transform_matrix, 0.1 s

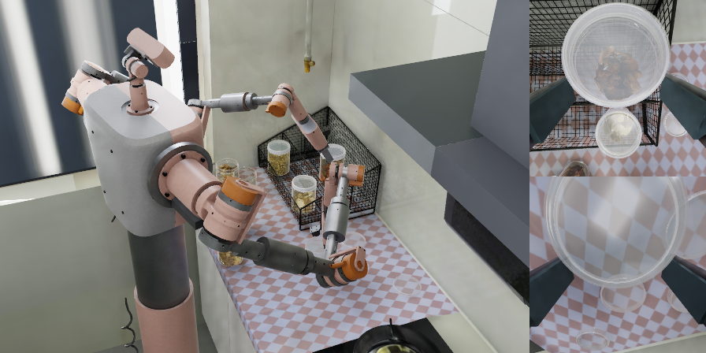R 466 -209 85, 0 -1 -100, 63 78 -1, 76. L 652 38 246, 47 -14 -87, -29 -96 0, 75. Camera -549 -1267 1354, 49 67 -56, 81 -59 0
right matrix: -0.777 0.630 -0.002 0.466 0.630 0.777 -0.011 -0.209 -0.005 -0.009 -1.000 0.085; gripper: 0.076
left matrix: 0.832 -0.287 0.474 0.652 -0.248 -0.958 -0.145 0.038 0.496 0.003 -0.868 0.246; gripper: 0.075

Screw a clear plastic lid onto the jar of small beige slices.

right matrix: -0.798 0.602 0.009 0.440 0.602 0.798 -0.003 -0.199 -0.009 0.003 -1.000 0.134; gripper: 0.070
left matrix: 0.837 -0.283 0.467 0.651 -0.248 -0.959 -0.136 0.040 0.487 -0.002 -0.874 0.202; gripper: 0.069
